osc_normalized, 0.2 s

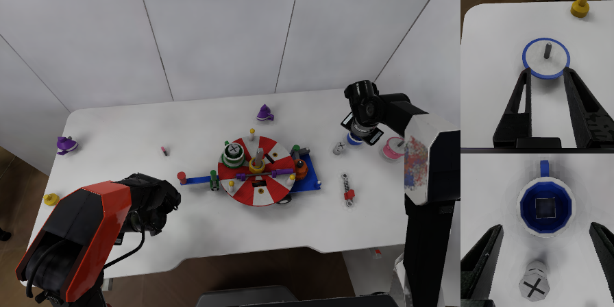R 477 -391 61, 31 -39 -87, -79 -61 -1, 73. L 254 374 97, 13 90 -40, 99 -11 7, 26. Camera 73 61 688, 51 -5 -86, -9 -100 0

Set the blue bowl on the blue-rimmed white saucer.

[0.000, 0.000, 0.000, 0.000, 0.000, 0.000, -0.56, 0.066, 0.068, -0.090, 0.009, 0.029, 0.095, 0.47]
